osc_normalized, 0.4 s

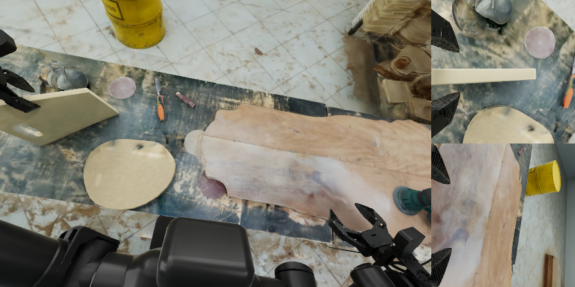R 268 -449 192, 77 30 -56, 36 -93 -1, 95. L 420 604 235, 14 -17 -98, -77 -64 1, 65. Camera 141 25 869, 36 -4 -93, 15 -98 10

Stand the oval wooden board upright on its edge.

[0.000, 0.000, 0.000, 0.000, 0.000, 0.000, -1.00, 0.014, -0.022, 0.145, 0.000, 0.000, 0.000, -0.39]
